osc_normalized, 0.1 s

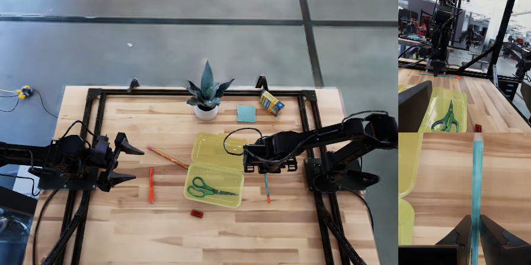R -1 -230 68, 0 0 -100, 3 -100 0, 6. L -34 209 232, -16 -98 6, -96 17 20, 80. Camera -301 26 1046, 42 -1 -91, 0 -100 1

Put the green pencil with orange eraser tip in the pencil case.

[0.006, 0.060, 0.021, 0.004, -0.015, 0.069, 1.00, 0.000, 0.000, 0.000, 0.000, 0.000, 0.000, -1.00]
